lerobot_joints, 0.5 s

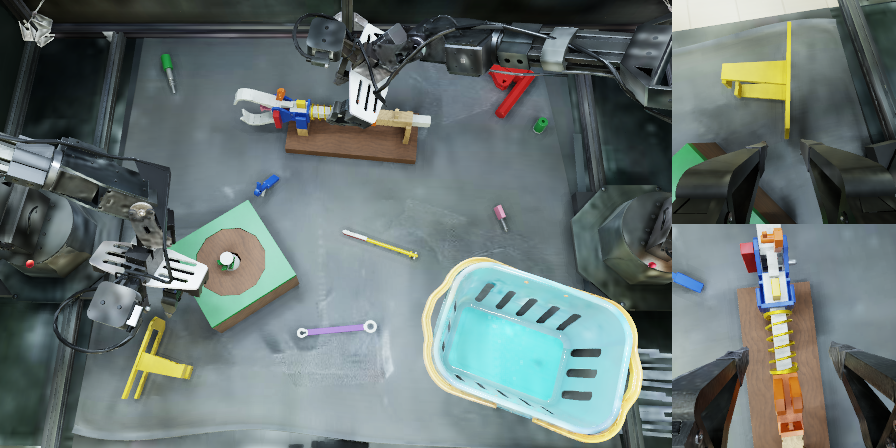R joints -29 17 9 20 31 -32, 217 17 108, 10 56 -82, 99 -16 1, 61. L joints -5 -11 51 -33 62 115, -118 274 75, -48 17 -86, 22 97 7, 28. Camera -248 -5 862, 32 2 -95, 2 -100 -2
{"right_j1.pos": -28.6, "right_j2.pos": 16.7, "right_j3.pos": 9.2, "right_j4.pos": 19.5, "right_j5.pos": 31.2, "right_j6.pos": -32.3, "right_grip.pos": 99, "left_j1.pos": -4.9, "left_j2.pos": -11.2, "left_j3.pos": 50.9, "left_j4.pos": -33.0, "left_j5.pos": 62.3, "left_j6.pos": 114.8, "left_grip.pos": 46}

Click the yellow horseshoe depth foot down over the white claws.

{"right_j1.pos": -28.6, "right_j2.pos": 16.7, "right_j3.pos": 9.2, "right_j4.pos": 19.5, "right_j5.pos": 31.2, "right_j6.pos": -32.3, "right_grip.pos": 100, "left_j1.pos": -8.0, "left_j2.pos": -8.7, "left_j3.pos": 54.2, "left_j4.pos": -35.8, "left_j5.pos": 56.3, "left_j6.pos": 116.5, "left_grip.pos": 46}
